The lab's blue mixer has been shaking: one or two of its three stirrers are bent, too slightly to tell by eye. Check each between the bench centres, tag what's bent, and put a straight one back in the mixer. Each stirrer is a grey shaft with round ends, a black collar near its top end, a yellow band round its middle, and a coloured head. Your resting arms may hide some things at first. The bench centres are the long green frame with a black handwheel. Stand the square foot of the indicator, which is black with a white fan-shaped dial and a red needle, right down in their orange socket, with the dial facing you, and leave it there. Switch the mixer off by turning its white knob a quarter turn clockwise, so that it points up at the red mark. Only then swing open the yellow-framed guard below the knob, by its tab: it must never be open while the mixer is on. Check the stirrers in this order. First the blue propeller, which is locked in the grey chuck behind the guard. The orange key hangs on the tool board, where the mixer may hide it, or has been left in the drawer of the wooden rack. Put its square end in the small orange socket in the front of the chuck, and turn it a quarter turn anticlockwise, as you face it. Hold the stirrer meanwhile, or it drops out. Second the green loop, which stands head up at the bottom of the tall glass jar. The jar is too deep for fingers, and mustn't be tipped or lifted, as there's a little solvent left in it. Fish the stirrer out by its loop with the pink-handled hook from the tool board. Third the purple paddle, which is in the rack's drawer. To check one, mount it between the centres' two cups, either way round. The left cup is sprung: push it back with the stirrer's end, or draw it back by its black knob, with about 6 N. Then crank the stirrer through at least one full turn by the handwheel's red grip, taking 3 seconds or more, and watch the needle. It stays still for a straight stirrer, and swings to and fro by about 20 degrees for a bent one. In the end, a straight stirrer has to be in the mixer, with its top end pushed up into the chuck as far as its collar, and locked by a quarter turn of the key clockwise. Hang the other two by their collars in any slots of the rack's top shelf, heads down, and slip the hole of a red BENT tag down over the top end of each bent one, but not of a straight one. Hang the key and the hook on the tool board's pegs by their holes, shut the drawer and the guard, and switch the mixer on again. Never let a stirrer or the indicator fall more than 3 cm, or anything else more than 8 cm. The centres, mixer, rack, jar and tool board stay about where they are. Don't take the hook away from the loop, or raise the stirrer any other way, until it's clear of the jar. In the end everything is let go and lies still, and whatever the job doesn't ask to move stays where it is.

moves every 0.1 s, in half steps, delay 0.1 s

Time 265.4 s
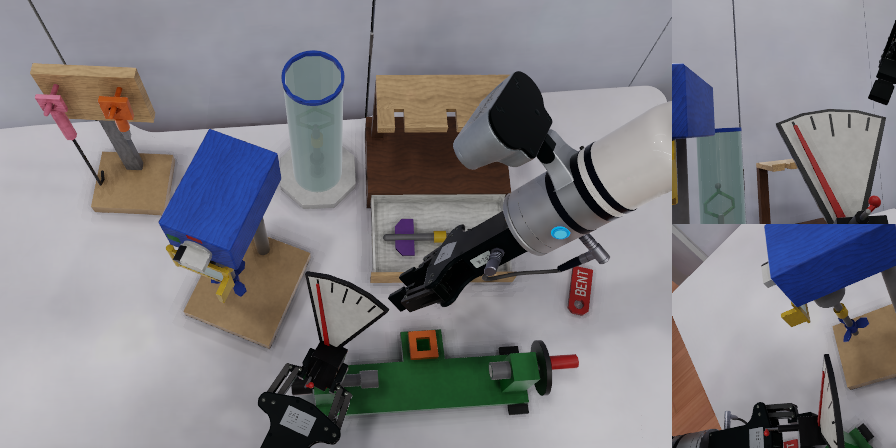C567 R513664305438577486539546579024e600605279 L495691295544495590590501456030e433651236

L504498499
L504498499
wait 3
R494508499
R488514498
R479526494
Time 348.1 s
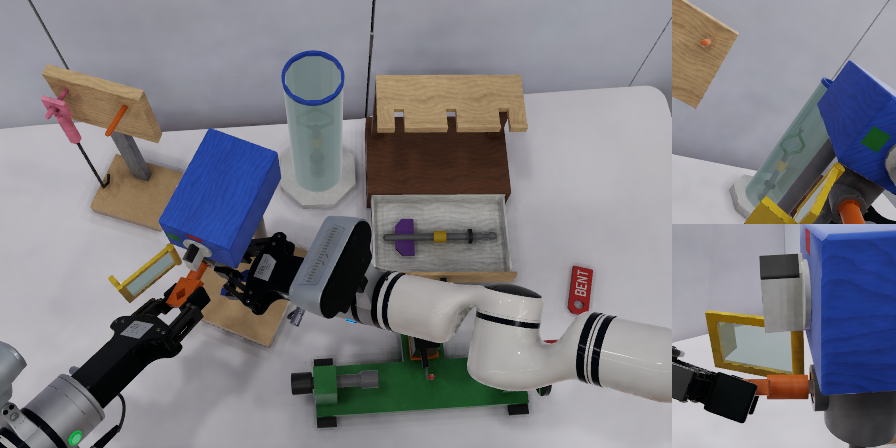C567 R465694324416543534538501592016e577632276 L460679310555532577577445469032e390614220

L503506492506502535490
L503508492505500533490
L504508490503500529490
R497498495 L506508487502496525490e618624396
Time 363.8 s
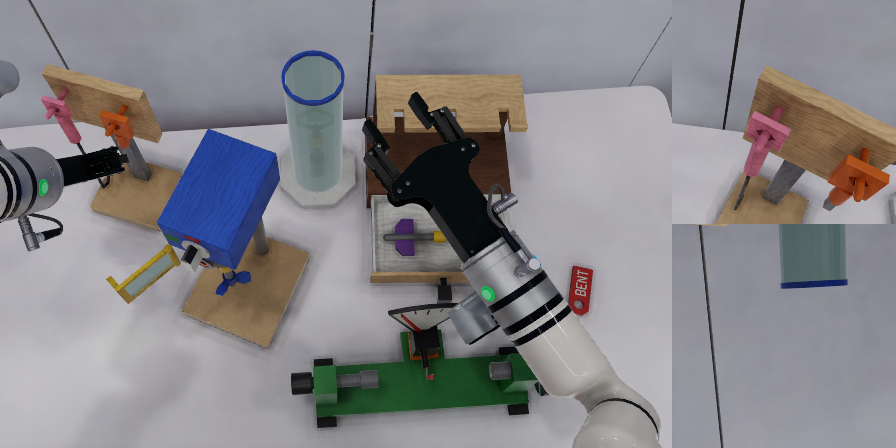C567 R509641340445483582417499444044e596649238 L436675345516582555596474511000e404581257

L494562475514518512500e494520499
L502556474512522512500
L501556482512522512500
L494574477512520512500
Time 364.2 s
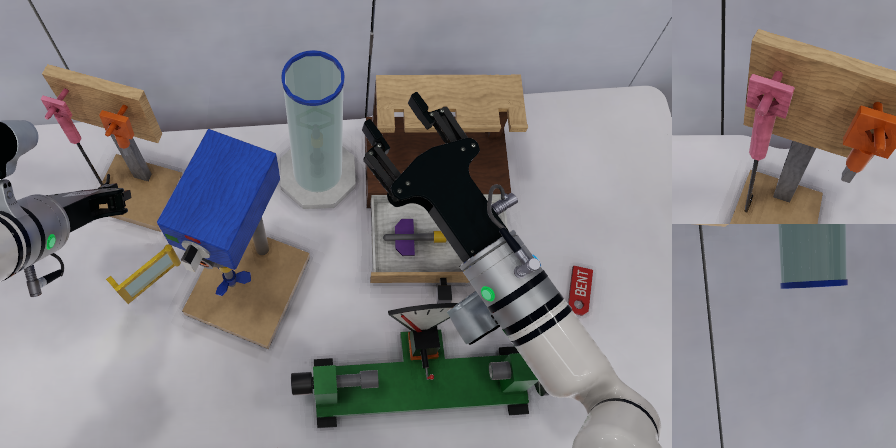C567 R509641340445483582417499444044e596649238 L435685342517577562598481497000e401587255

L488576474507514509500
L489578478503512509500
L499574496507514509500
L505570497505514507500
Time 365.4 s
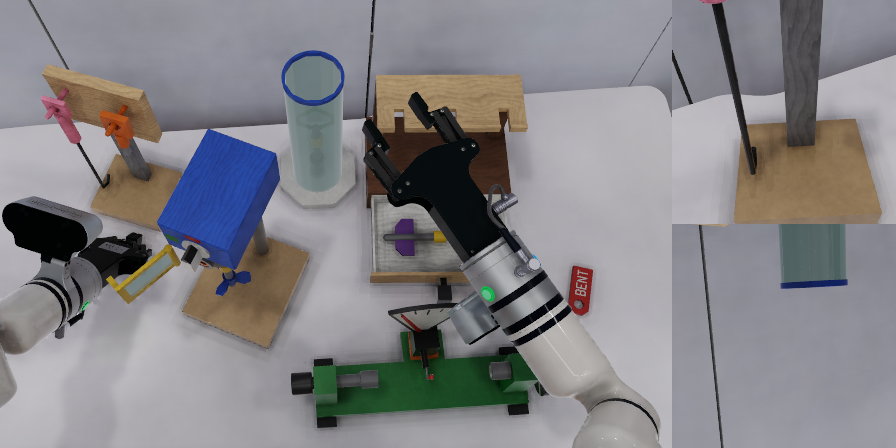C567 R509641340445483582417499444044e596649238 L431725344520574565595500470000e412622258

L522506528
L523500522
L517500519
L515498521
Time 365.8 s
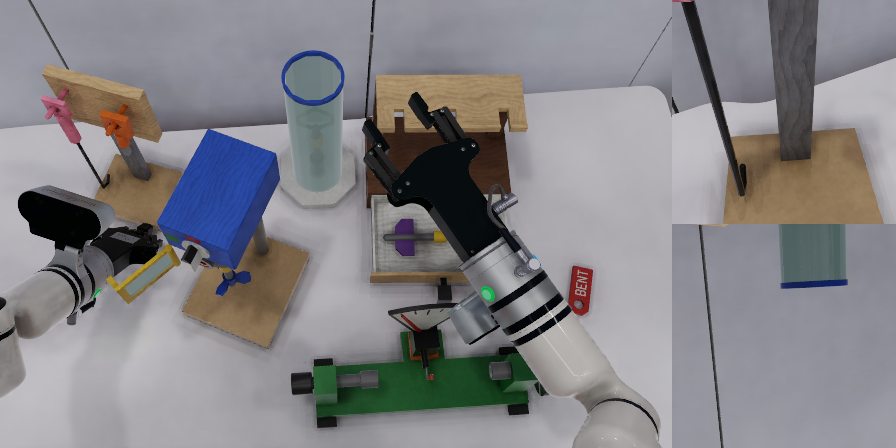C567 R509641340445483582417499444044e596649238 L433728349521574564595500469000e420625261

L519496521
L519494521
L515496517
L512496514
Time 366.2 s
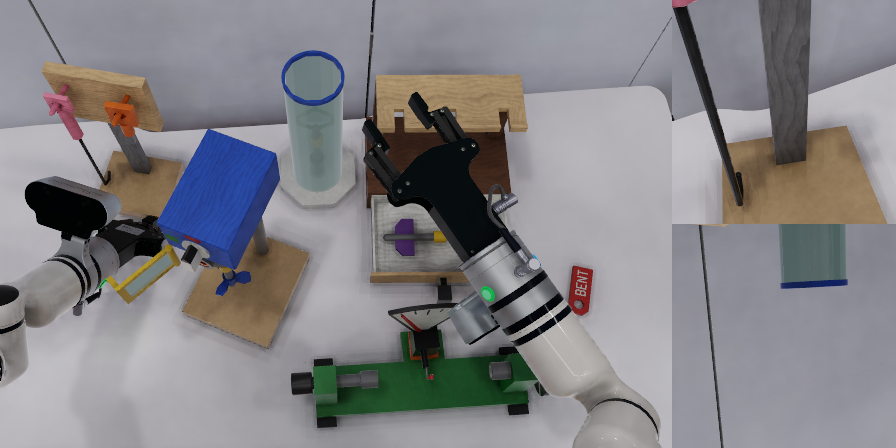C567 R509641340445483582417499444044e596649238 L435728352521574564595500469000e424627263

L505492505
L500490498
L492490497
L487490494
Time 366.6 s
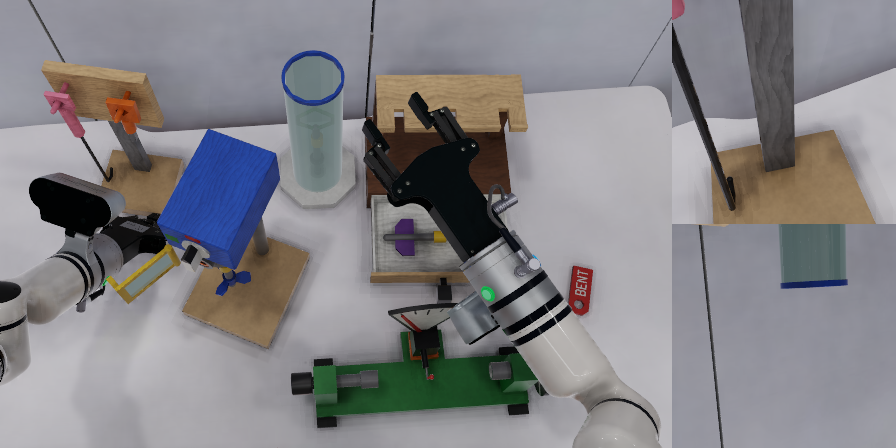C567 R509641340445483582417499444044e596649238 L436727352522573564595500467000e424626263

L487492490
L483494491
L487496496
L494500497
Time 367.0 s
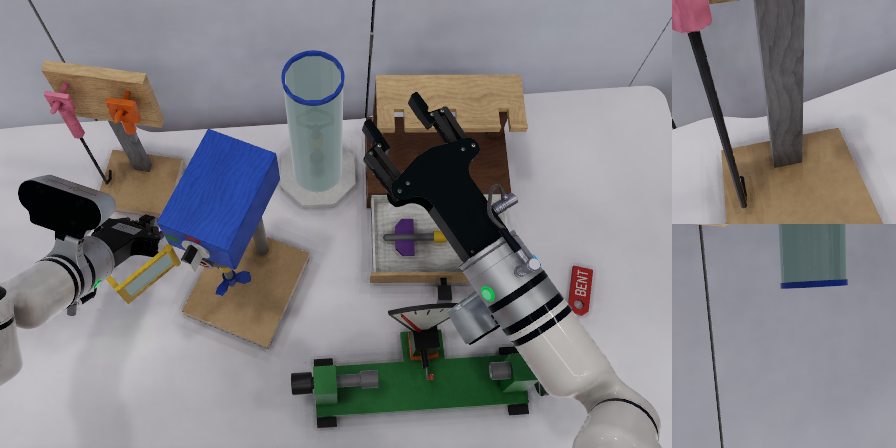C567 R509641340445483582417499444044e596649238 L434725350522573565595500468000e420624263

hold
hold
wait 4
L496482501502498500535
L489464502502498500535
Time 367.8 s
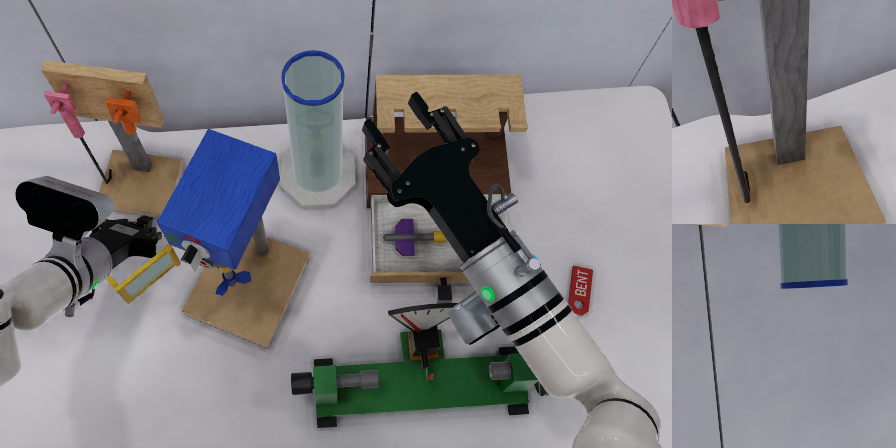C567 R509641340445483582417499444044e596649238 L434725350522573565595500468004e418623262

L473432506504492501526
L462404512508490501508
L456394507506490499500
L446394505506488501500
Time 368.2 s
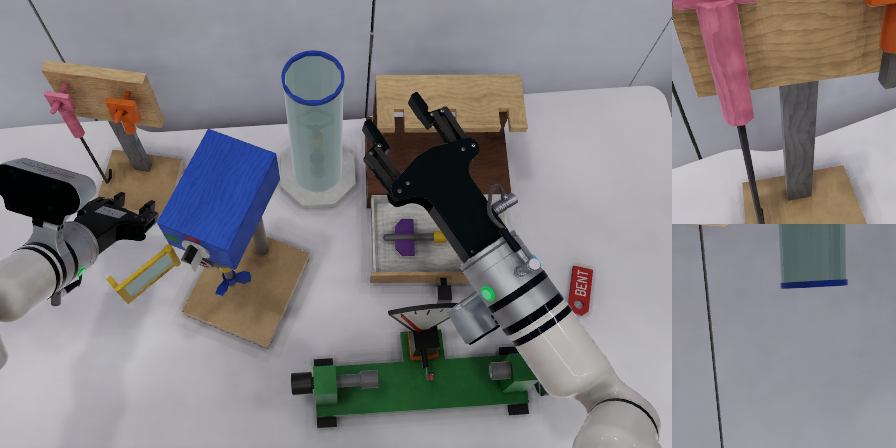C567 R509641340445483582417499444044e596649238 L431710351520570568596500472034e408612259

L454390511508488501500
L456394509508490501500
L456396507508490499500
L460392510508490499500
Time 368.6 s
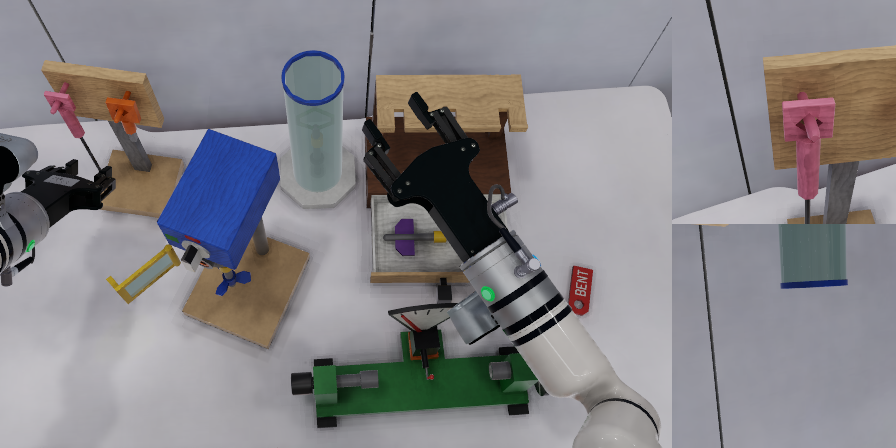C567 R509641340445483582417499444044e596649238 L423689352515567573598500479035e400598254

L470416507506492501500
L480440509504494501500
L491470505
L499486504
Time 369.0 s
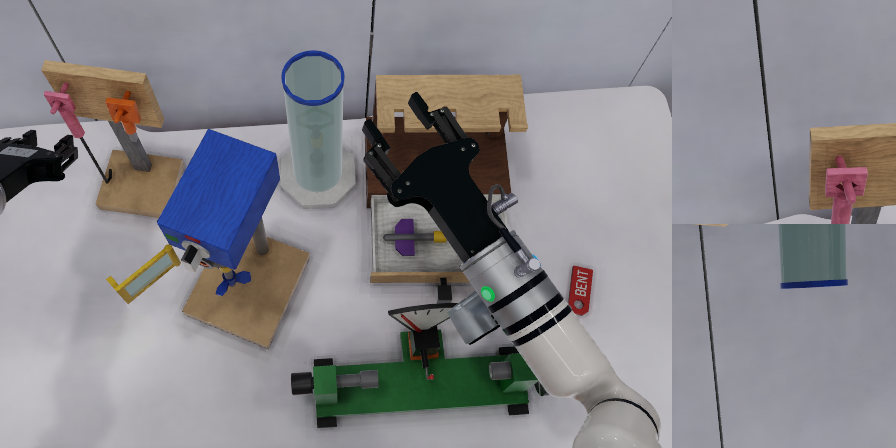C567 R509641340445483582417499444044e596649238 L418675353511565575599501485035e398588251

L504496501
hold
hold
hold
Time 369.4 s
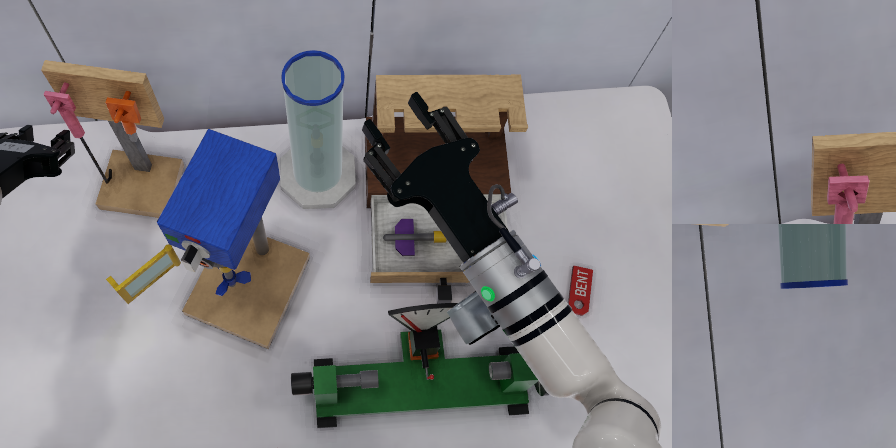C567 R509641340445483582417499444044e596649238 L418673353511564576599501485035e398587251

hold
L503504509
L504510515
L508522528500504500500
L511528534
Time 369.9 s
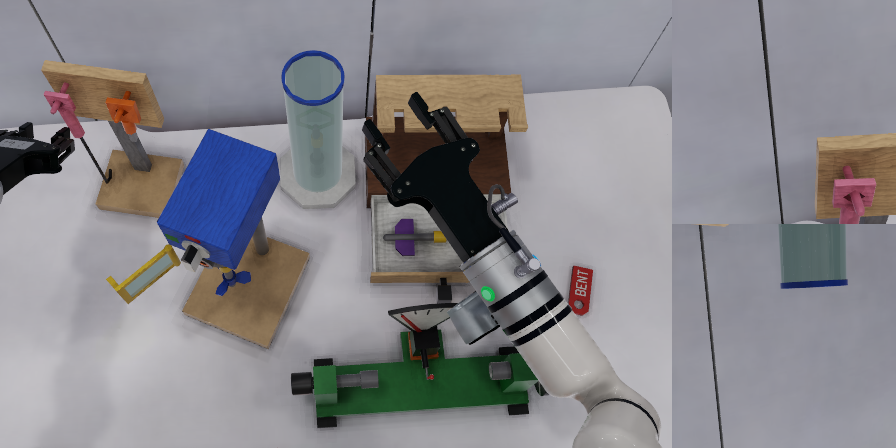C567 R509641340445483582417499444044e596649238 L417675355511565575599501484035e399588252

L517516533
L520514528
L511518522500502498500
L511514520
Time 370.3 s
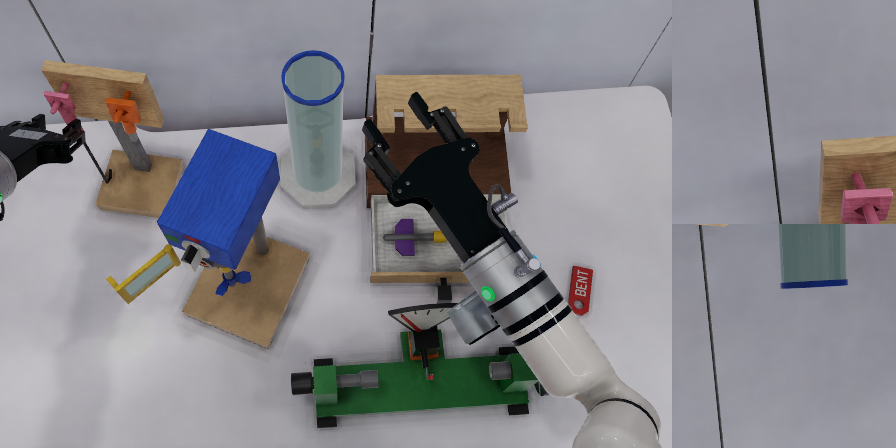C567 R509641340445483582417499444044e596649238 L418680361512565575599501483035e404590259

L511510518
L510510514
L509506510
L507508507
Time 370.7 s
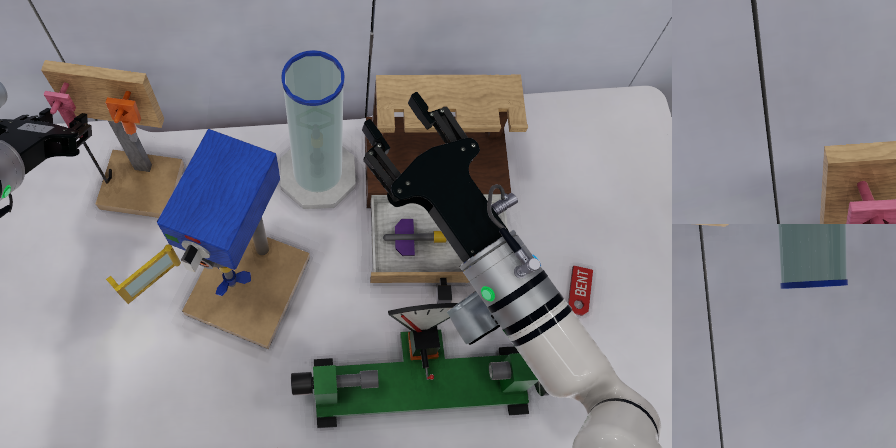C567 R509641340445483582417499444044e596649238 L419682364513564575598501483035e407592262

L504508511
L507506507
L508502503502502500472
L504500501500502500472
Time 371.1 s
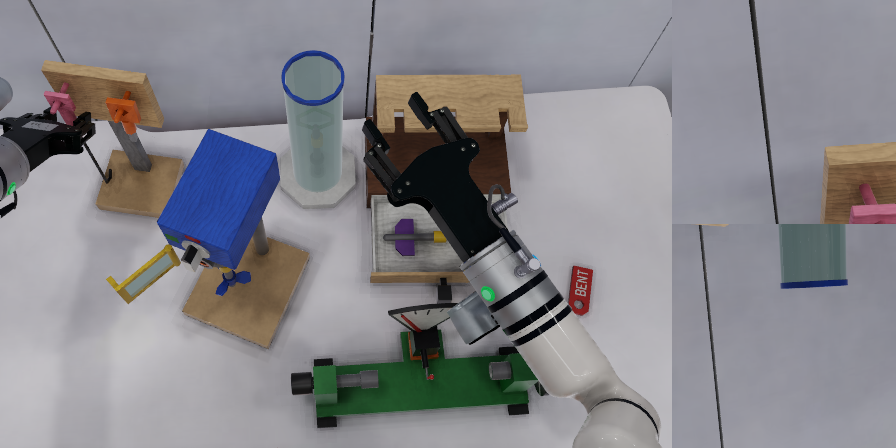C567 R509641340445483582417499444044e596649238 L420682366513564576598501482029e408593263

L497508495498500500483
L498506498500500502494
L498506498500500500494
L499506496498500500494
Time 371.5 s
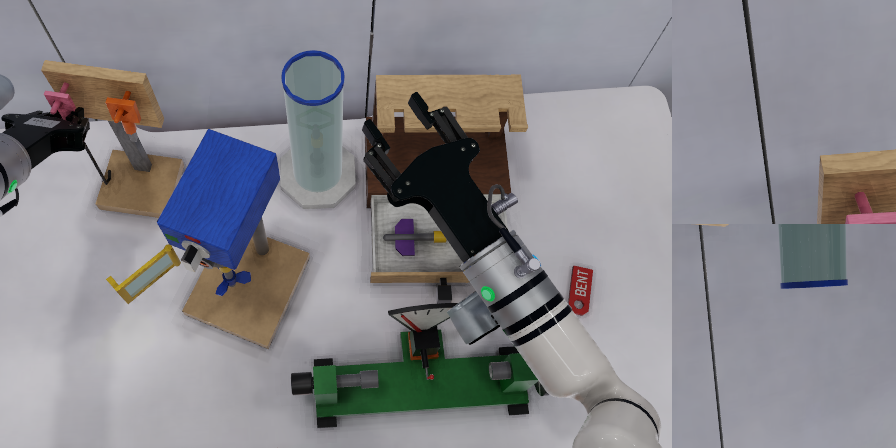C567 R509641340445483582417499444044e596649238 L420682366514563576598501482014e408594263

L499506496
L498504498
L498502498502498500490
L500502498
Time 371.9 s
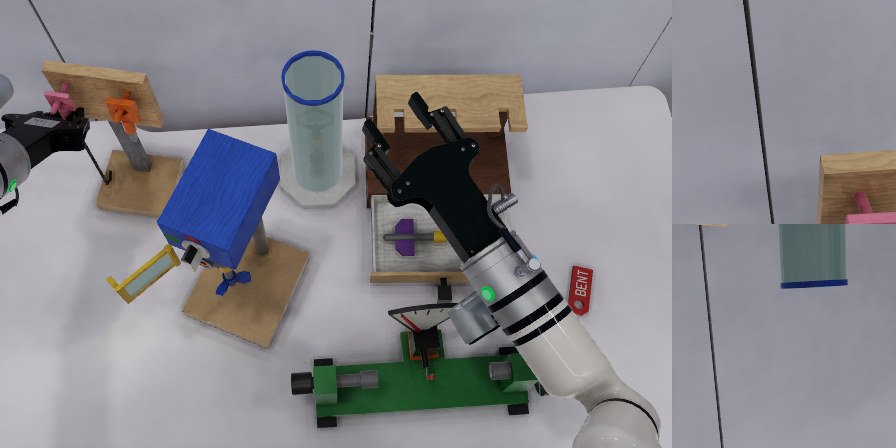C567 R509641340445483582417499444044e596649238 L420682366514563576598501482014e408594263

L499502496502496498490
L501498496504496499490
L499502496
L495504495
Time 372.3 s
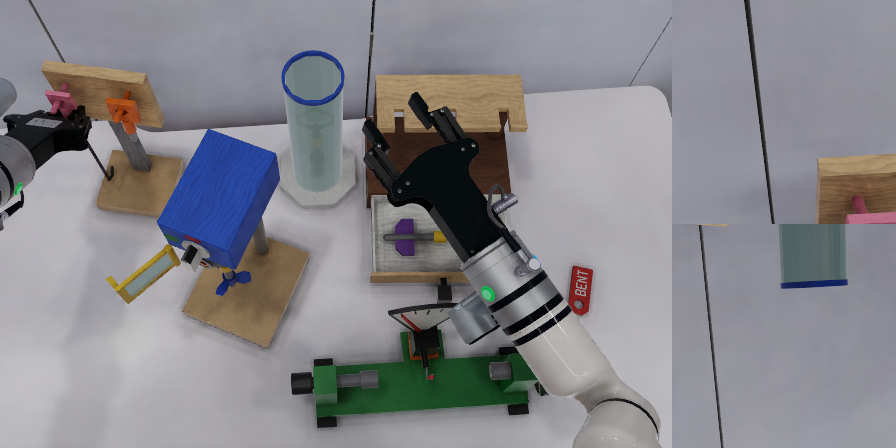C567 R509641340445483582417499444044e596649238 L421681366512561578599500484014e405597260

hold
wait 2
L502498500
L502496500502502500490
L502494500
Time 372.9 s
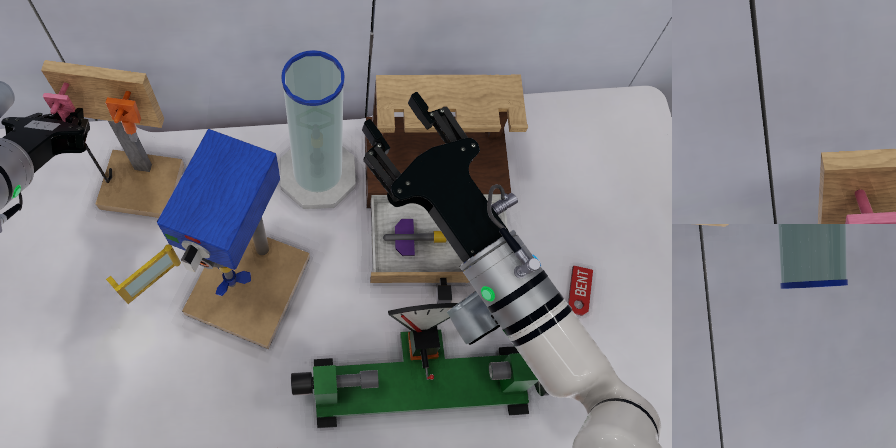C567 R509641340445483582417499444044e596649238 L420682366512561578599500484014e405597260

L502494502
L500494498
L499492492
L495492479
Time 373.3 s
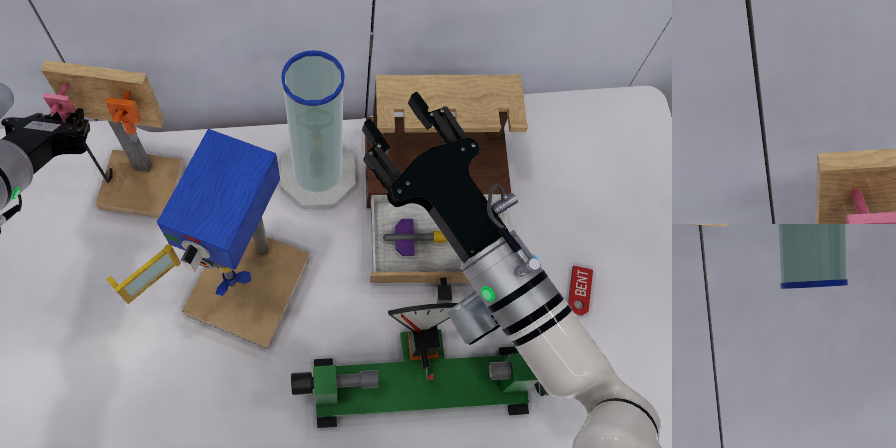C567 R509641340445483582417499444044e596649238 L421681365513561578599500483014e404597258

L491494470
L493484466
L495472467498498500490
L506436466492498501490
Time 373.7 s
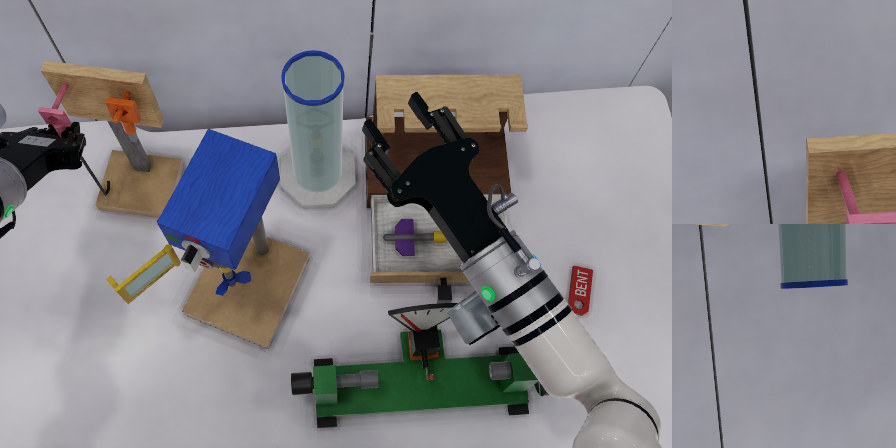C567 R509641340445483582417499444044e596649238 L421679359513561578599500483014e399595253

L509406467487494504490
L533376495495494503490
L551380508498496502490
L572404520500496498490
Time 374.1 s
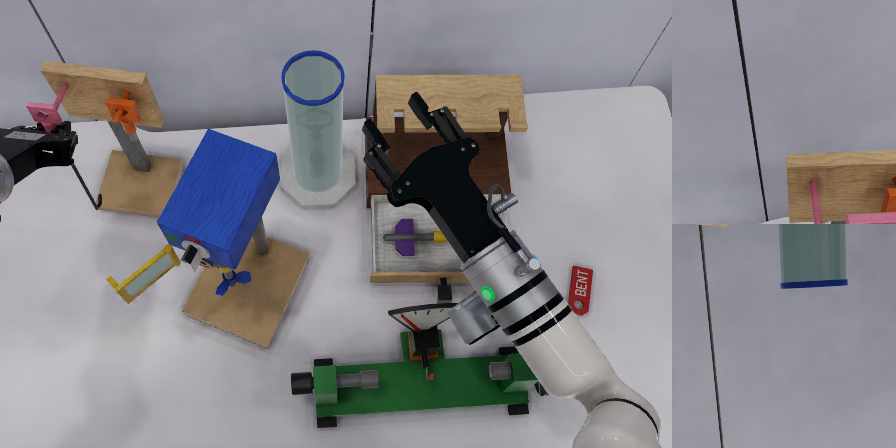C567 R509641340445483582417499444044e596649238 L425665351509569572599500487014e402576252

L591406539507494497490
L599426537506494499490
L598436532504494499490
L604436535505496497490
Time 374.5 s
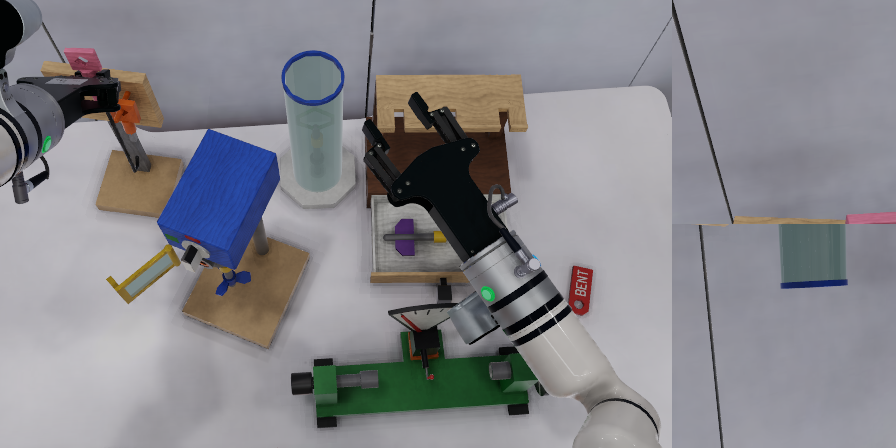C567 R509641340445483582417499444044e596649238 L441649357506568574600498493014e410567257

L602434535505494497490
L602434535505494497490
L606434534505494497490
L604436531505494497490
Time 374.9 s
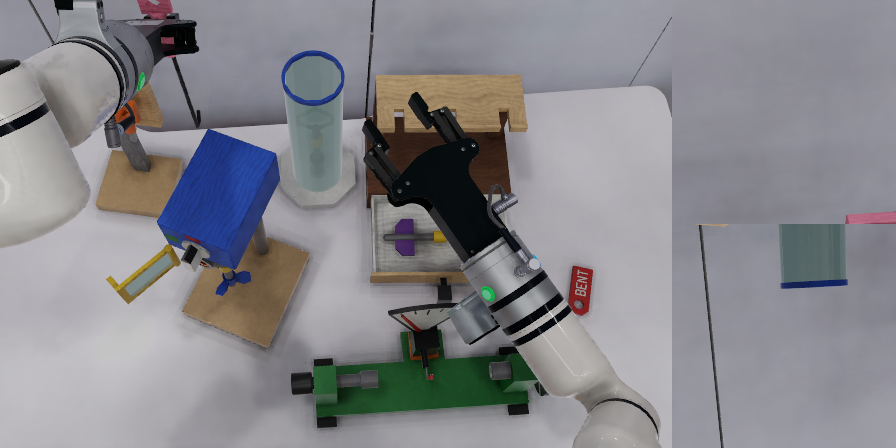C567 R509641340445483582417499444044e596649238 L459636364503566575600497499014e423564265

L609436530505494497490
L598454522506496499490
L589472511506500503490
L574482506
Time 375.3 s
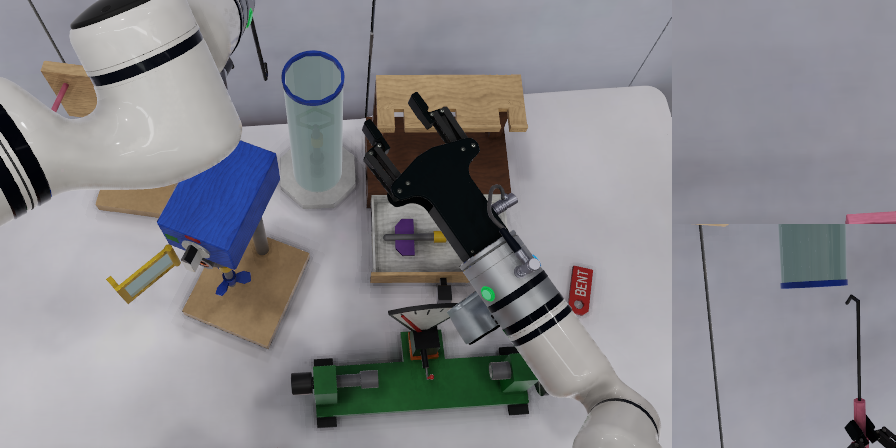C567 R509641340445483582417499444044e596649238 L478626369500563578600495504014e438563270

L565508500503502505490
L558540491505502507490
L540536490503504507490
L523542496
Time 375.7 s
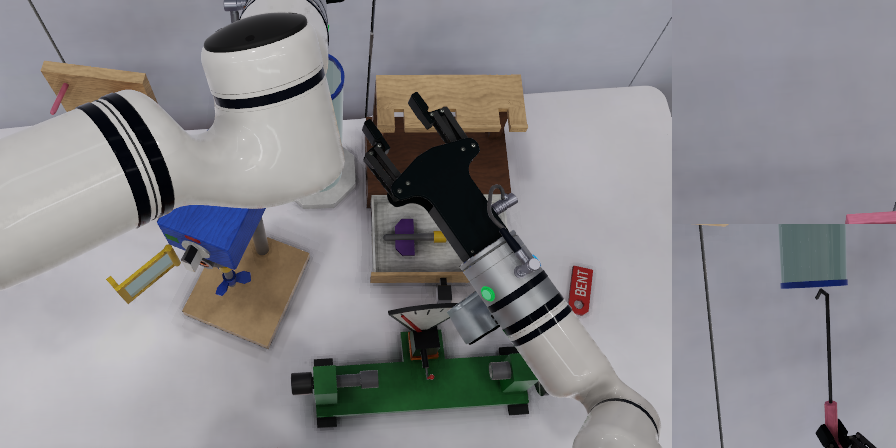C567 R509641340445483582417499444044e596649238 L488630369498561579600499504014e449566273

L506556503
L505558497
L507558497
L506562501
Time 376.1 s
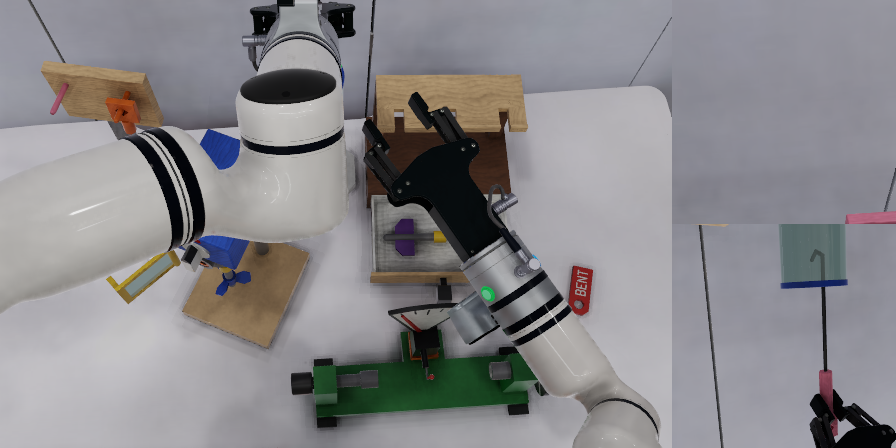C567 R509641340445483582417499444044e596649238 L490640369498560580600499503014e451570275

L505558497
L504548499
L504542501
L502540500e515518505
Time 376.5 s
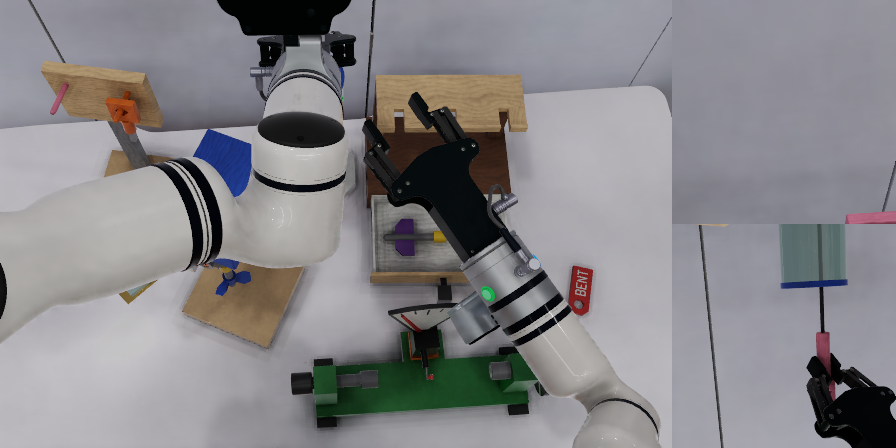C567 R509641340445483582417499444044e596649238 L490651369498560580600500503014e452576277

L504530501e514514502
L508518501
L506512501
L502512500
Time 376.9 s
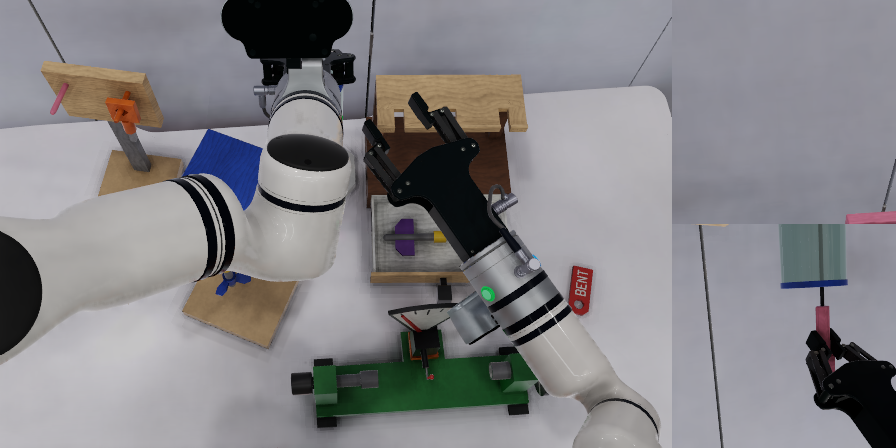C567 R509641340445483582417499444044e596649238 L490657369498561580600500502014e454579278

L502512502
L502514502
L502514502
L502514500
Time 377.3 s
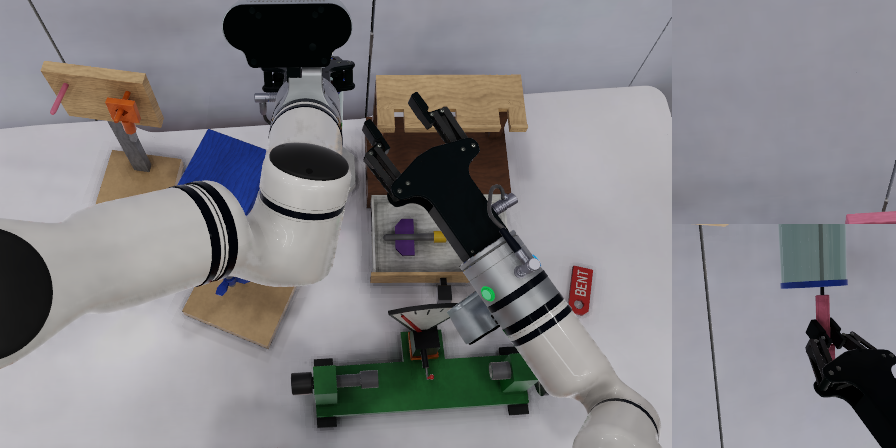C567 R509641340445483582417499444044e596649238 L490659369498561580600500502014e454581278

L502506500
hold
L504498503
L504498503
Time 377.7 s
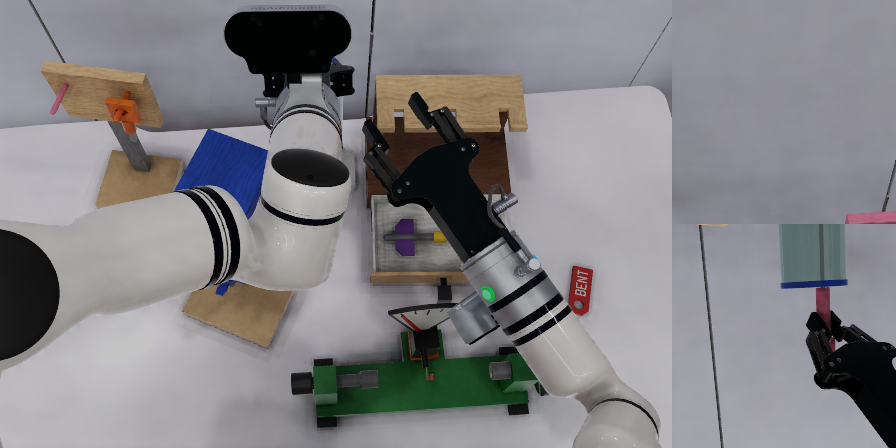C567 R509641340445483582417499444044e596649238 L490661369498561580600500502014e454582278

hold
hold
hold
L501498506
L500498510
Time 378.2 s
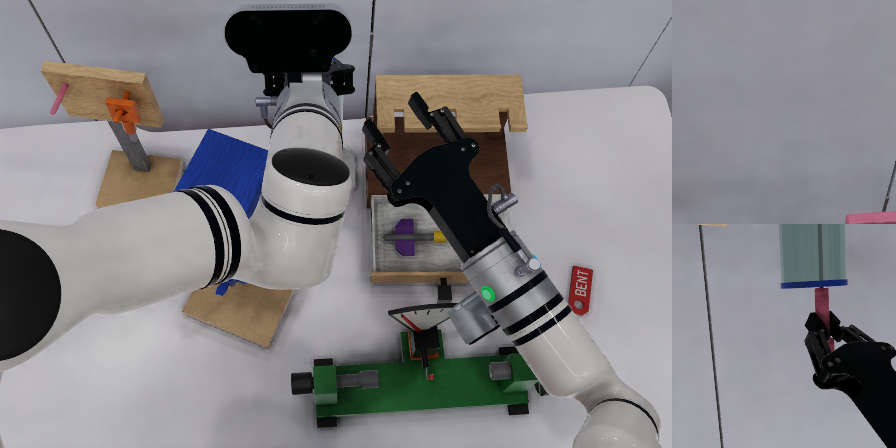C567 R509641340445483582417499444044e596649238 L490661369498560580600500502014e454582278

L501496520
L502494527
L501488520502498500490
L502482511
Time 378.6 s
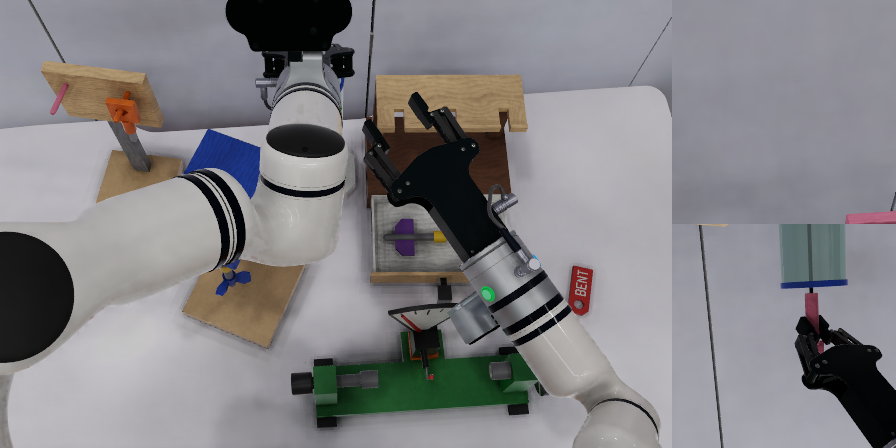C567 R509641340445483582417499444044e596649238 L490659373498560580600500502014e455583278

L504470499
L501460492
L498452488
L498450486
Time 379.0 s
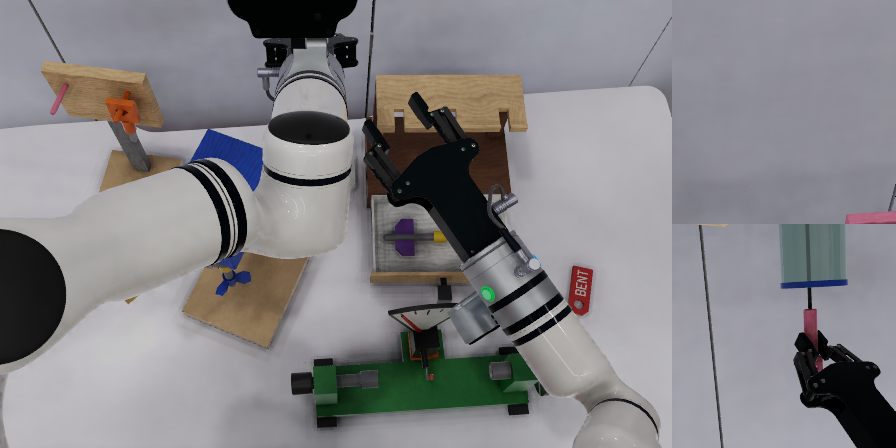C567 R509641340445483582417499444044e596649238 L491654373498560580600500502014e455579278

L498440488
L498432489
L496418497
L498410500
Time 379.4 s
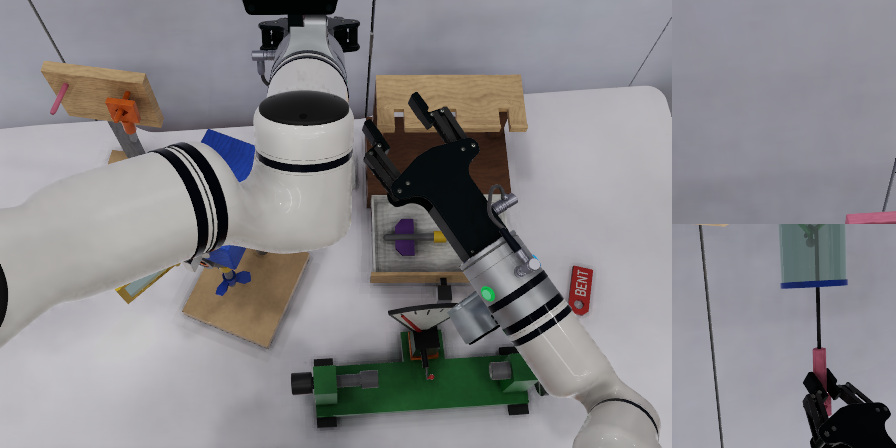C567 R509641340445483582417499444044e596649238 L491643370498560580600501502014e453572275

L498404502
L495402503
L495402503
L498404502
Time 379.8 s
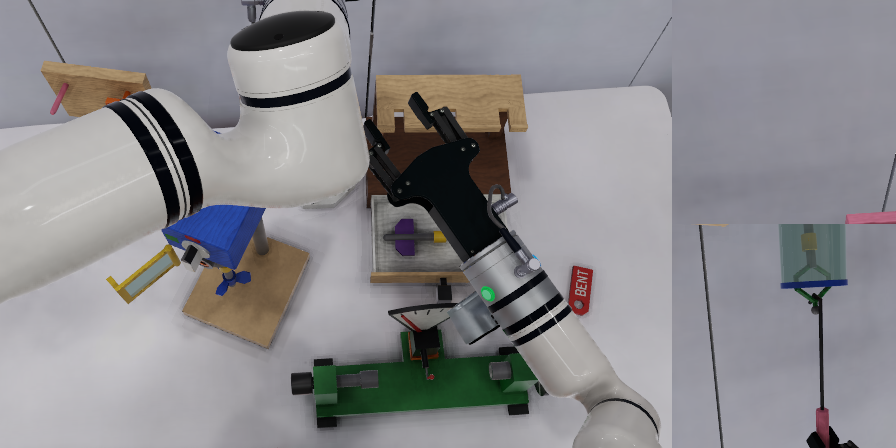C567 R509641340445483582417499444044e596649238 L491625370498560580600501502014e452564272

L498404500
L498404500
L500406500
L500410498
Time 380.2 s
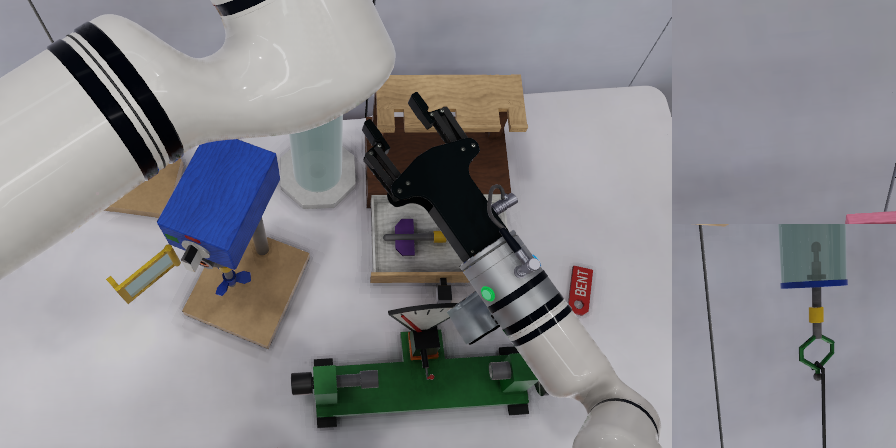C567 R509641340445483582417499444044e596649238 L490606370498560580600501502014e453558268

L506420489
L511430480
L522446467
L525456459
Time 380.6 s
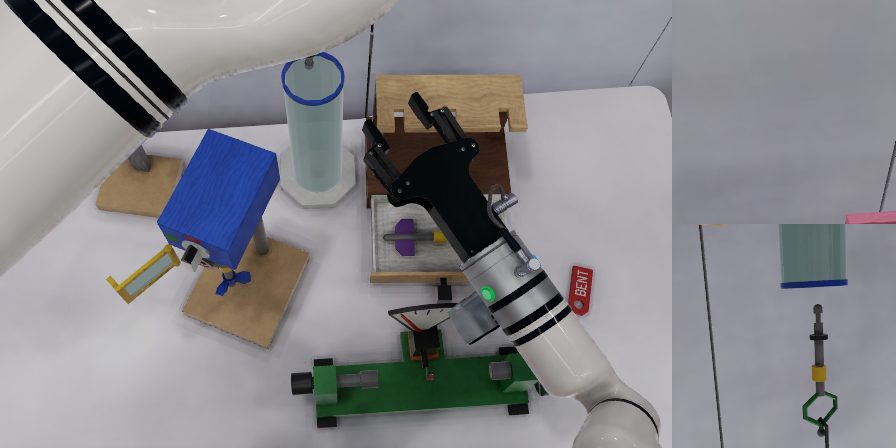C567 R509641340445483582417499444044e596649238 L492592367497560580600501503014e456554265

L525472461
L519482471
L514488476e505480481
L511488480e505482483
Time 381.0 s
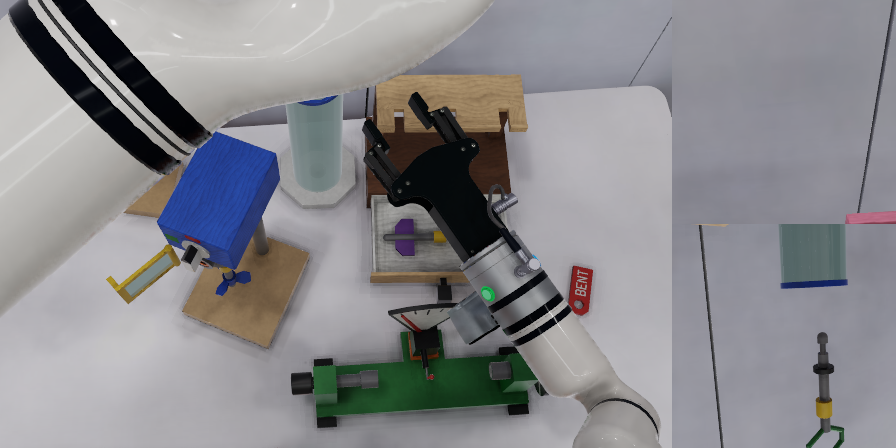C567 R509641340445483582417499444044e596649238 L495587361497560580600501503014e458551262

L515486482
L508492489
L506494489
L506494487
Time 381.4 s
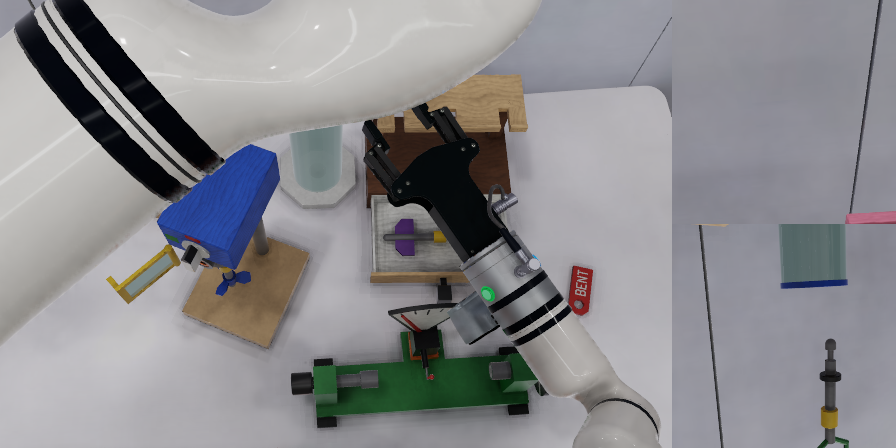C567 R509641340445483582417499444044e596649238 L498586358497560580600501503014e459548260

L509492485
L506494489
L503496492
L501498496
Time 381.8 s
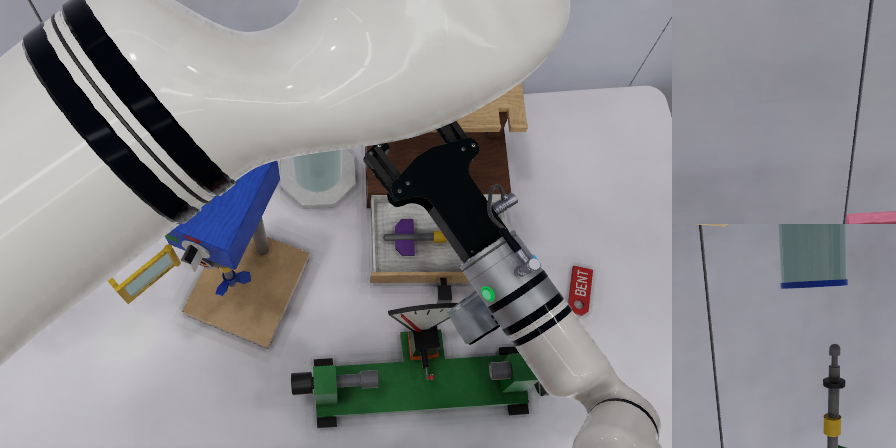C567 R509641340445483582417499444044e596649238 L499585356497560580600501503014e459548259

L500496498
hold
hold
hold
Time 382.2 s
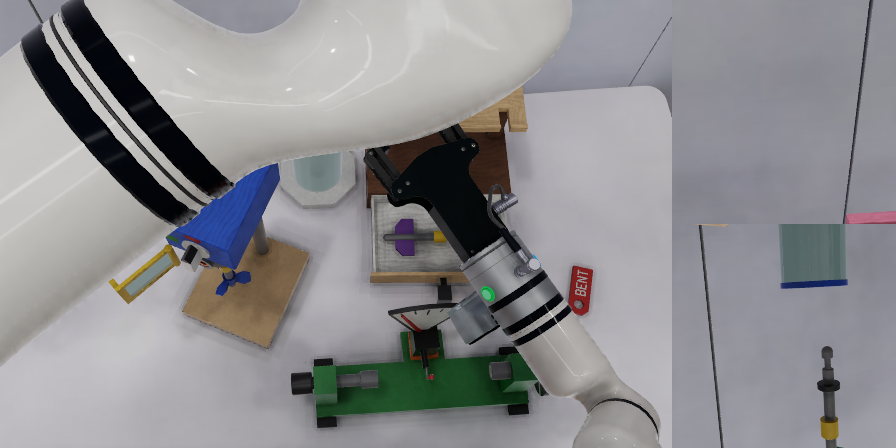C567 R509641340445483582417499444044e596649239 L499585355497560580600501503014e459548259

hold
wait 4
R494498509
R489498518
R474494534
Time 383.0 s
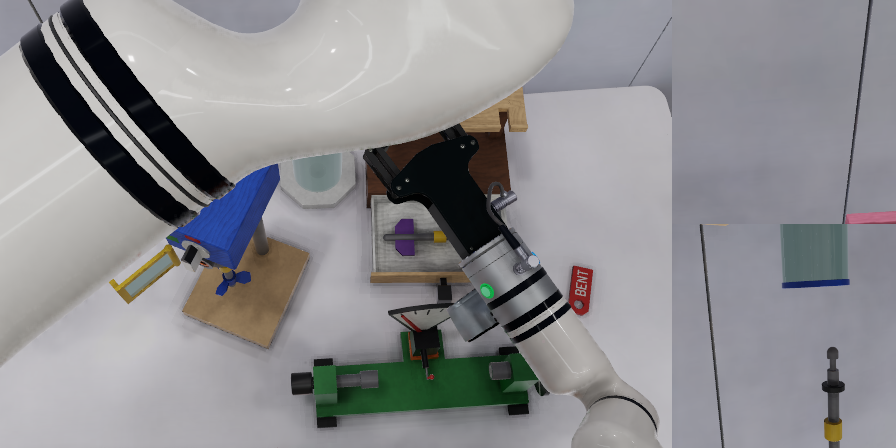C567 R509641341445483582417499444044e595650239 L499585355498560580600500503014e459547259

R467490543
R471490528
R474492522
R477494529
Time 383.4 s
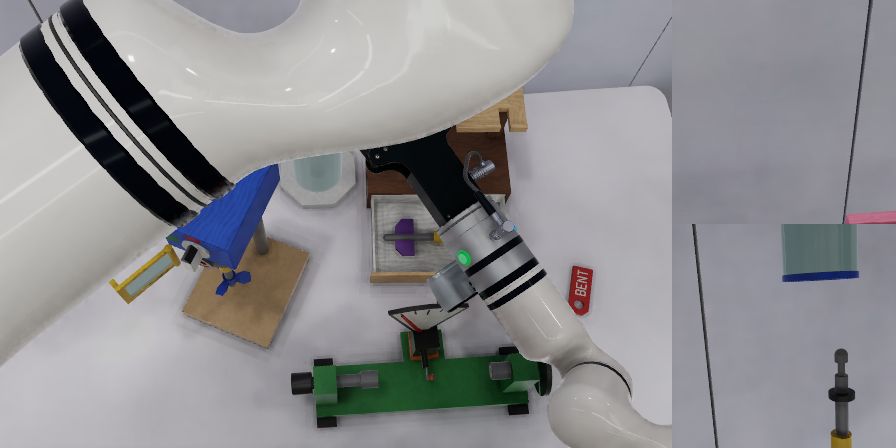C567 R504640348445483582417499445044e590651245 L499585355498560580600500503014e459547259

R477492527
R481494519
R488496512
R490498511
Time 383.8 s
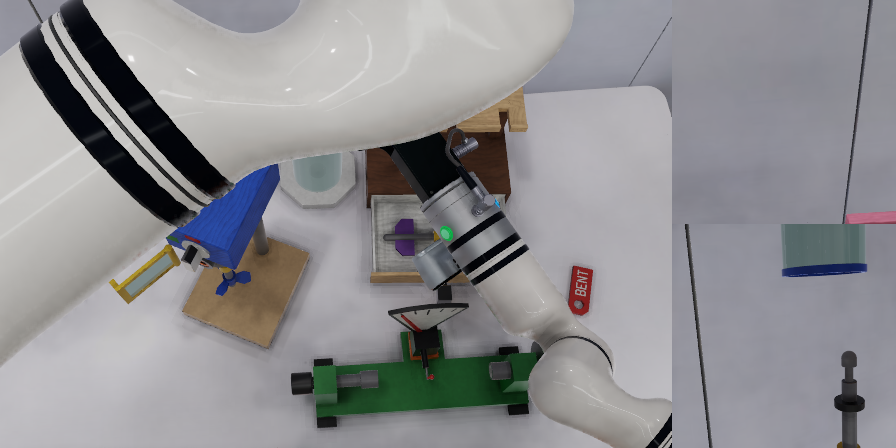C567 R501638353445483582417499444044e586650249 L499585355498560580600500503014e459547259

R490498513
R490498513
R488498512
R490496513
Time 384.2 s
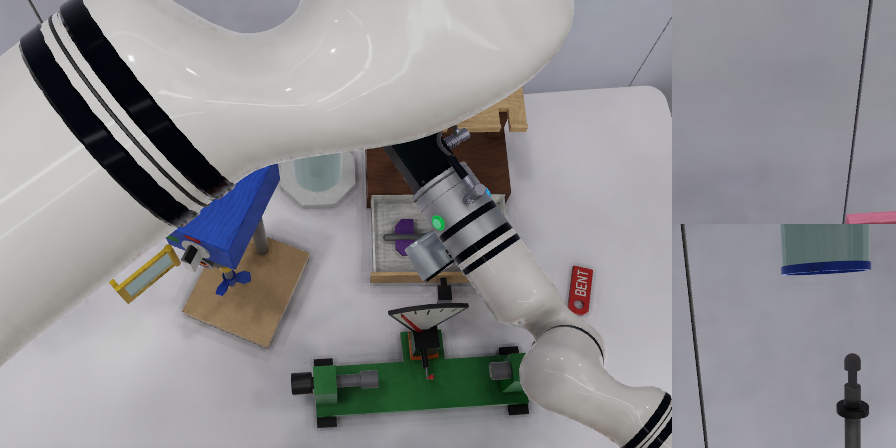C567 R499638355445483582417500444044e584650252 L499585355498560580600500503014e459547259

R492496511
R495498505500500500463
R498500502500500500463
R498500500500500500476e505496507
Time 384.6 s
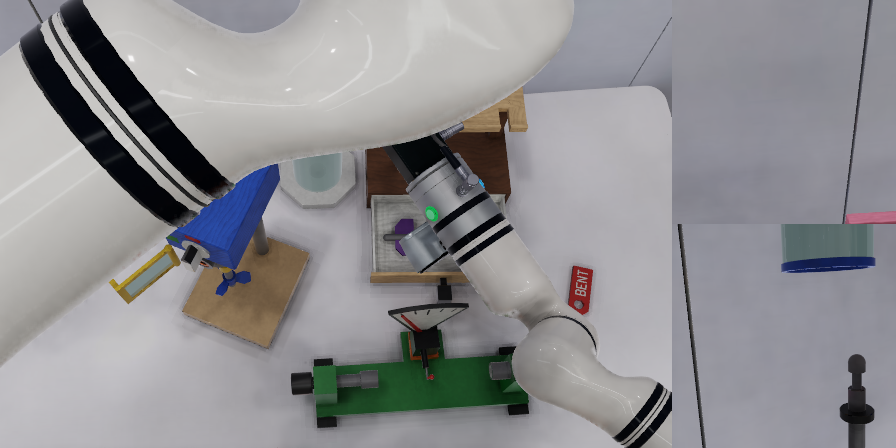C567 R498638357445483582417499444024e583650253 L499585355498560580600500503014e459547259

R500500500500500500492
R502498502500500500492
R500498500500500500492
hold
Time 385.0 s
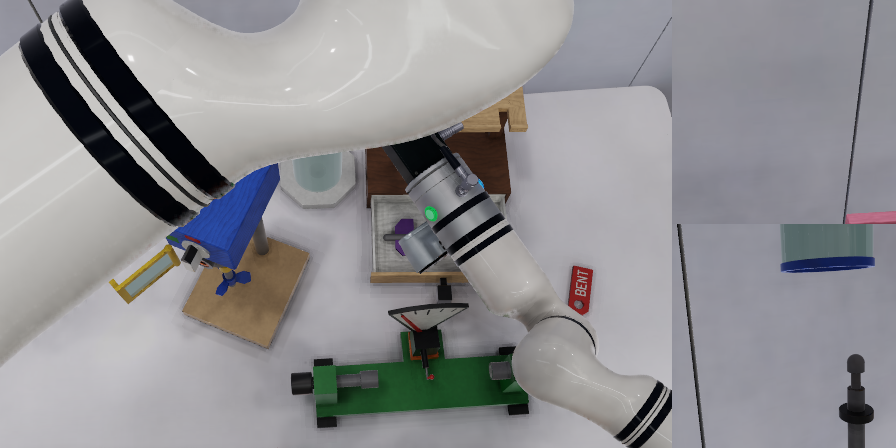C567 R498638357445483582417499444016e584649254 L499585355497560580600501503014e459547259

hold
hold
hold
hold
